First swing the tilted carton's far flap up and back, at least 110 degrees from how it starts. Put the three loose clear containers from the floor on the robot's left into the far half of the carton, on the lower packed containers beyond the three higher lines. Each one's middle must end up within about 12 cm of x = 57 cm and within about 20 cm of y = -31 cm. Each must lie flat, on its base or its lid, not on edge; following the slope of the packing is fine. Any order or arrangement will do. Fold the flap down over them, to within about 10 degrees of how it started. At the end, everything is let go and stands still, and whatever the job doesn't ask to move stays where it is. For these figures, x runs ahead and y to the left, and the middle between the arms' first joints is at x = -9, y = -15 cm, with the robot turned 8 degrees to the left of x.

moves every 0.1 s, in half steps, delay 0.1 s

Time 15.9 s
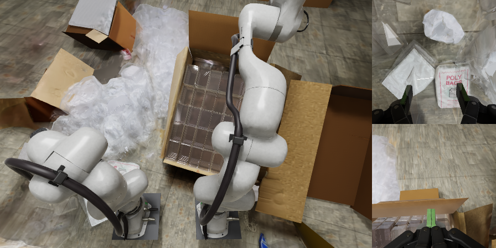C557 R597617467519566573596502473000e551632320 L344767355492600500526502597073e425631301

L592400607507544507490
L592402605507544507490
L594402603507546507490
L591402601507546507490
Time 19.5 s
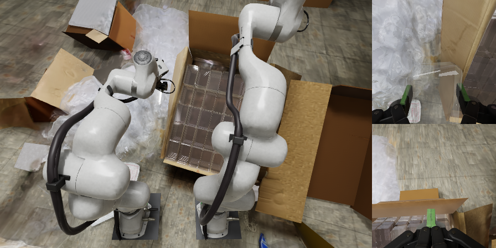C557 R597617467519566573596502473000e551632320 L465701436501592538599504488073e437630295

L619498538507524493490
L620498533509522493490
L620500531509520493490
L621502523509514491490
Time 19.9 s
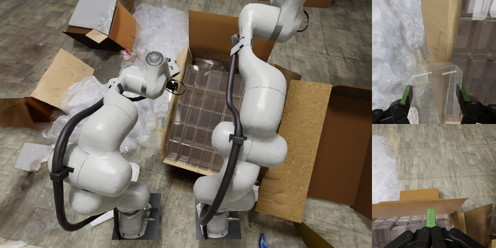C557 R597617467519566573596502473000e551632320 L478701437505592540598504479073e439630298

L619504519509510491490
L618504515509506493490
L618504511509504493490
L618502511509502493490
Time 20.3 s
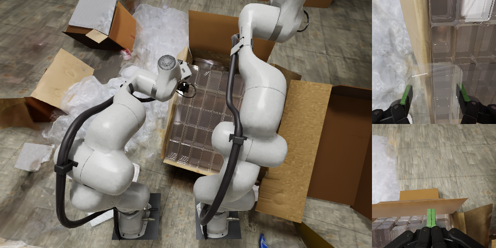C557 R597617467519566573596502473000e551632320 L493702436509590542596503473073e440630300

L618502511509502493490
L618504511509502493490
L620504511509502493490
L620506509509502491490
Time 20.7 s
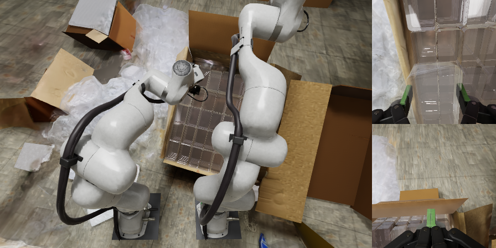C557 R597617467519566573596502473000e551632320 L507703434509589545596504473073e442630303

L622506509509502491490
L622506509509502491490
L623506507507502491490
L625506507507502489490
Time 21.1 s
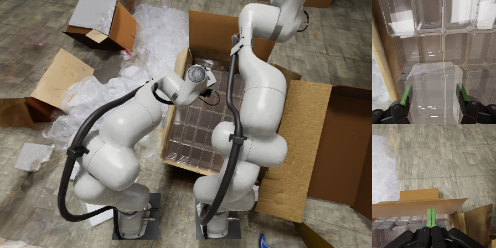C557 R597617467519566573596502473000e551632320 L523704432509587549596506473073e445631307

L627506506507502489490
L627506506507504489490
L628512508505504489490
L628518510505504489490
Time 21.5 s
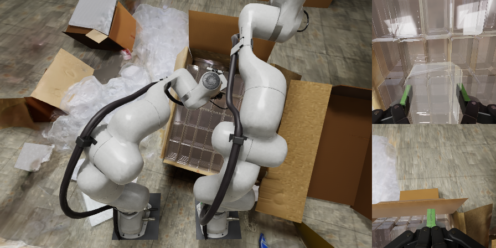C557 R597617467519566573596502473000e551632320 L537705430510584553596506473073e448632313

L626524513503502492490
L615540524501502492490
L604556535499502492490
L593566544499500494490
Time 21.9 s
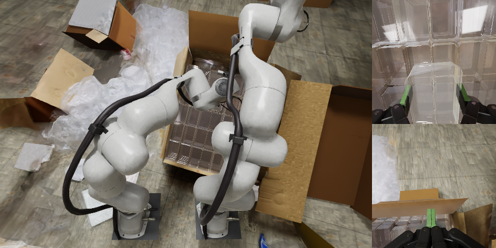C557 R597617467519566573596502473000e551632320 L550707430512582556596505473073e452634320

L576570550497500494490
L562566550497500494490
L549556547497502494490
L543544542497502494490
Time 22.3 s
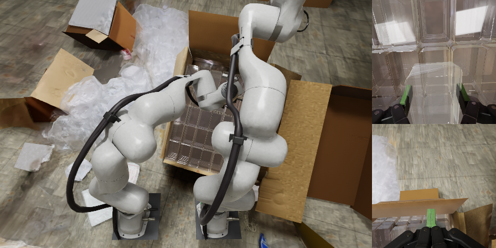C557 R597617467519566573596502473000e551632320 L558718436511582556596505473073e457639331

L540534534497502492490
L539526526499502492490
L536522520499504492490
L536520514499504492490
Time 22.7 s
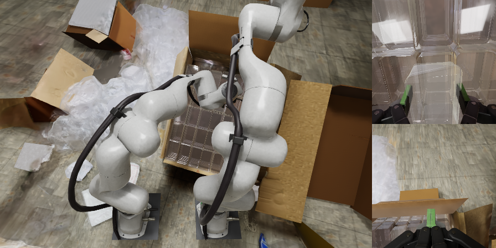C557 R597617467519566573596502473000e551632320 L559723440510582556596506474073e459642336

L535522510499504492490
L535522510501504492490
L535524510501504492490
L535520508499504492490
